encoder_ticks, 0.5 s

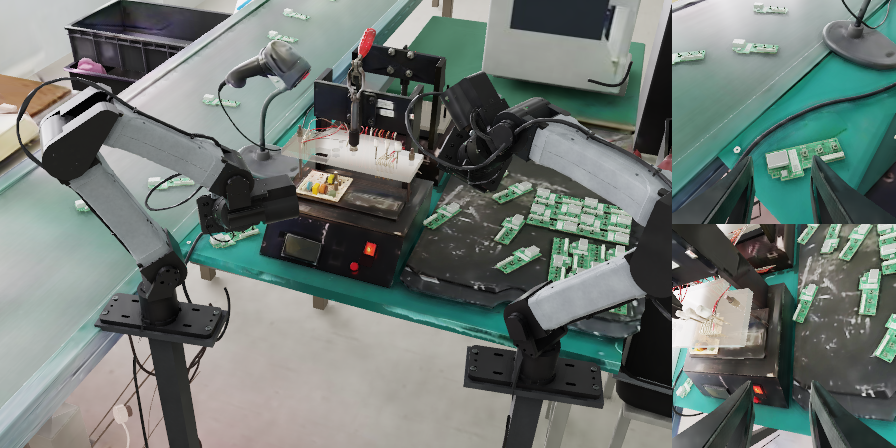R joints 53 51 57 -54 24 57, 203 -159 242, 70 24 -67, -7 -91 -40, 39. L joints -58 66 29 -52 -60 -88, 201 263 103, 74 45 -51, 52 -86 -1, 38. Camera -876 -176 883, 80 17 -58, 21 -98 0
2649,2624,2691,1439,2326,2699,39,1392,2794,2375,1460,1369,1051,38

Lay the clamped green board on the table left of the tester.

2649,2624,2691,1439,2326,2699,39,1390,2794,2380,1459,1369,1052,39
